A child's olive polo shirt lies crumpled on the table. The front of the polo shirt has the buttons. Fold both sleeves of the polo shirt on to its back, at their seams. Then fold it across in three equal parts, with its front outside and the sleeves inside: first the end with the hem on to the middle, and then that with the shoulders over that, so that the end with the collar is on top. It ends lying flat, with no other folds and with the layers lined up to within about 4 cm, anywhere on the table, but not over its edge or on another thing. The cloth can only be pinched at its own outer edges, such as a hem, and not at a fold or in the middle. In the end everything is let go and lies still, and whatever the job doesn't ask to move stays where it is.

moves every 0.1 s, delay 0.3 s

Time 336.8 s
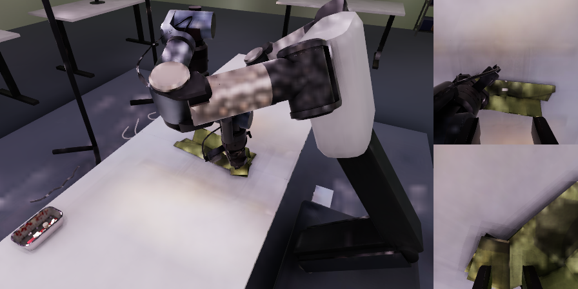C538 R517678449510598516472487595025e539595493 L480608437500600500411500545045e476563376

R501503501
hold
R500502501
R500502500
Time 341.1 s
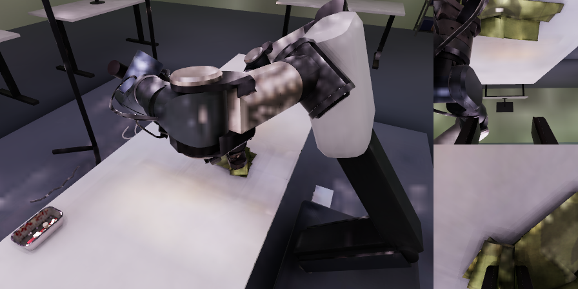C538 R517681449510599514472489595012e539595494 L476604436534564569411500545045e491551341

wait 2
R500481500500500500507
R500461500
R493451504499501502500
R490451508499502502500
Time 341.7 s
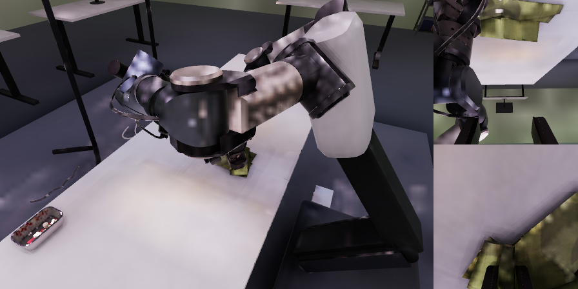C538 R518680449510598514472489595012e539594494 L476604436534564569410500545045e492551341

R485455513498508506500
R483460514497513511500e496473529
R481461519496515512500e499471532
R478459521496514512500
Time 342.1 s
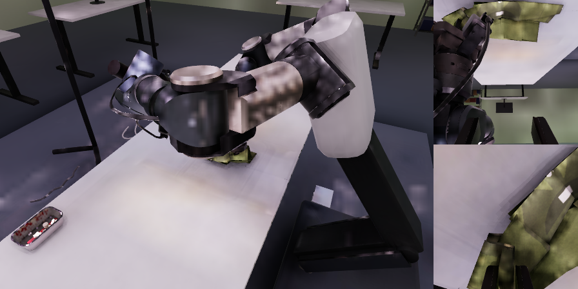C538 R516661452508599513475490596012e536586502 L476604436534564569410500545045e492551341

R477458522496514511500
R478458522496514511500
R477459523496515512500
R477460523497515512500e508472523
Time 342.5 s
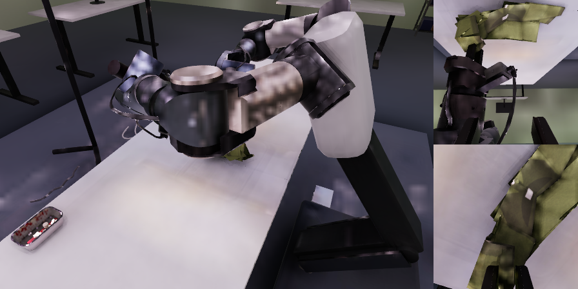C538 R508645459494600507498493600012e536576514 L476604436534564569410500545045e492551341

R477462523497512509500e506470519
R477463523498509506500
R476464524498510505500
R475464525498510505500
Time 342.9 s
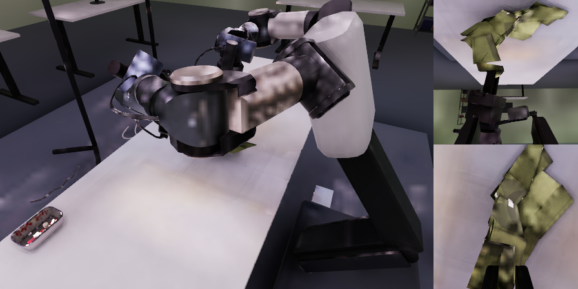C538 R499629469480598504519500598012e540567524 L476604436534564569410500545045e492551341

R475465526498510506500
R476465525498510506500
R477465525498510505500e506477507
R476465525497510505500e506476505
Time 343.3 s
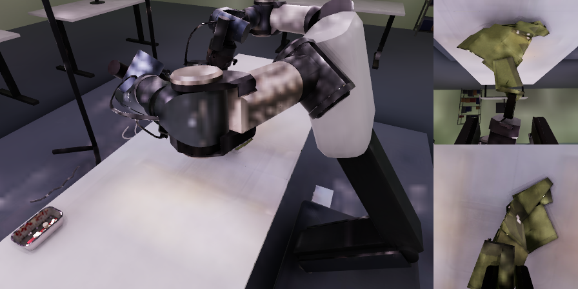C538 R489615478474596504532504595012e542558529 L476604436534564569410500545045e492551341

R475464526498509506500
R476465525498509505500
R476465524498510505500
R477465525498510505500
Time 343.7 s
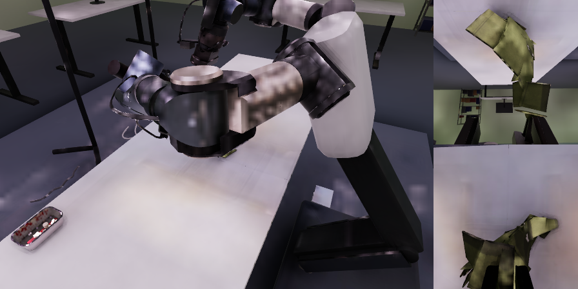C538 R480601489468595505544510589012e544550531 L476604436534564569410500545045e492551341

R478464524497510506500
R478464523497510506500
R481465519498509505500
R484467516498507504500
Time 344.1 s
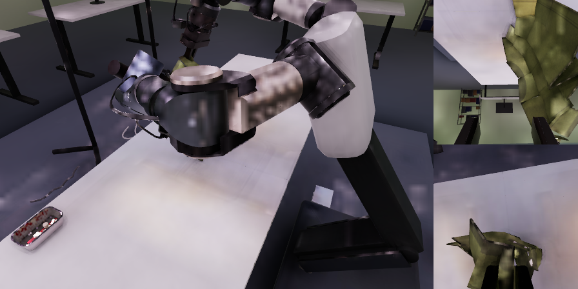C538 R470587499462592507555516582012e545544531 L476604436534564569410500545045e492551341

R488471511499505503500
R492475508499503502500
R493476506499502502500
R494476506499502502500
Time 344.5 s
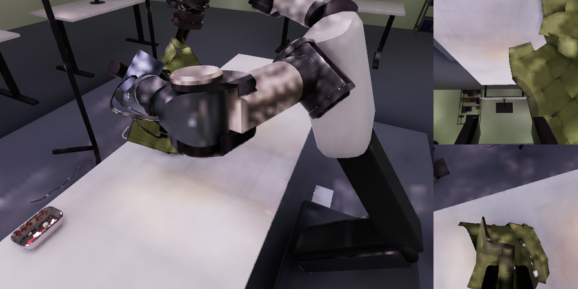C538 R463574506457590509563522575012e544539529 L476604436534564569410500545045e492551341

R494476504499502502500
R495476504499502502500
R495476504499502502500
R496476503499502501500
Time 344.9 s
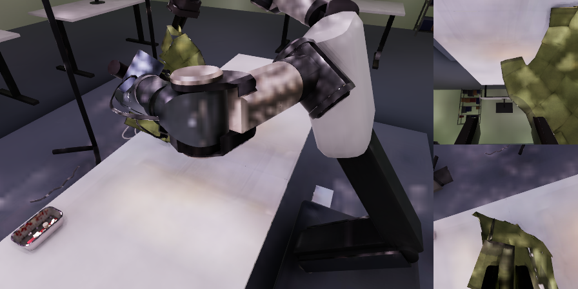C538 R461565509455589510564525573012e543534526 L476604436534564569410500545045e492551341

R496476503499502501500
R495475503499502502500
R497485501
R499494500
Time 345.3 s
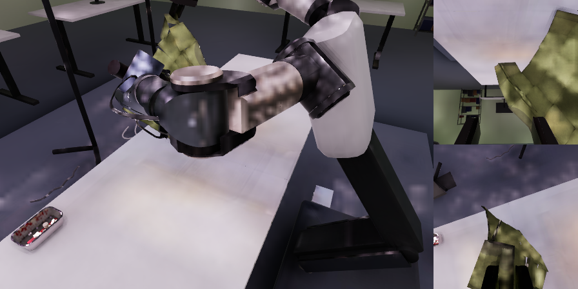C538 R459555511454588510566526570012e542530522 L476604436534564569410500545045e492551341

hold
hold
hold
hold
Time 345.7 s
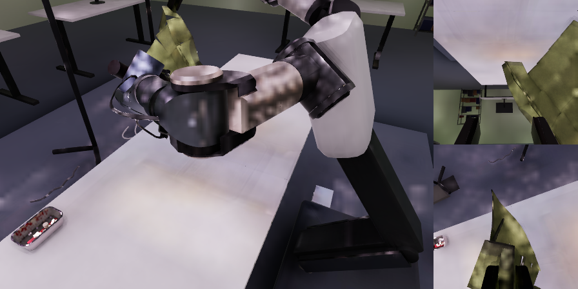C538 R458550512453588510566528569012e542527519 L476604436534564569410500545045e492551341

hold
hold
hold
hold
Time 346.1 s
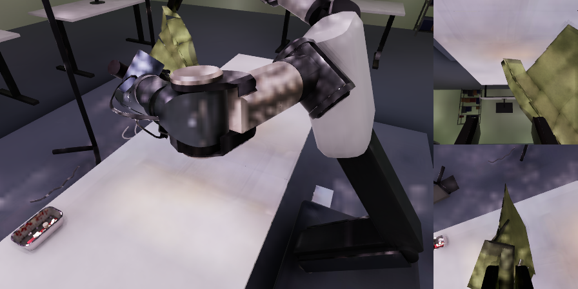C538 R458550512453588510566528569012e542527519 L476604436534564569410500545045e492551341

hold
hold
hold
hold
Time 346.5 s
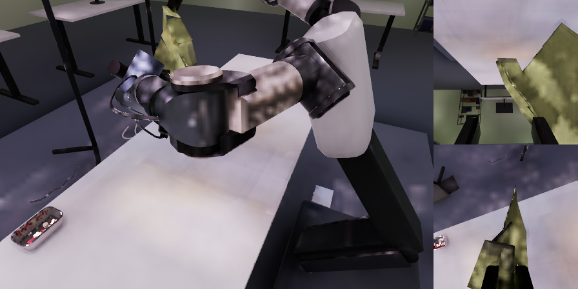C538 R458550512453588510566528569012e542527519 L476604436534564569410500545045e492551341

hold
hold
hold
hold
